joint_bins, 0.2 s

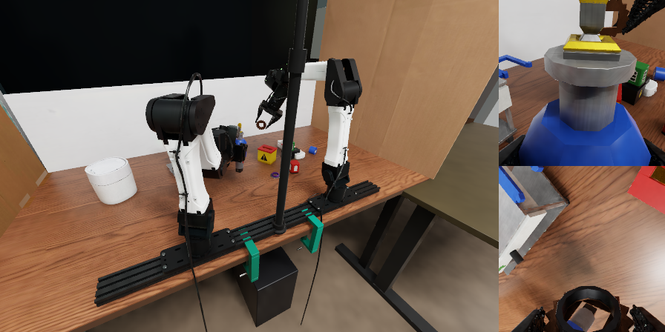R joints 6 97 92 -63 -21 44, 382 -150 228, 29 38 -88, -49 -73 -47, 49. L joints -34 87 19 62 15 0, 299 -2 184, 65 -75 -10, -75 -66 1, 54. Camera -386 284 528, 77 -37 -51, -43 -90 0

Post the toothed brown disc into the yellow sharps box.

126 165 161 99 148 152 100 128 128 128 128 128 128 111
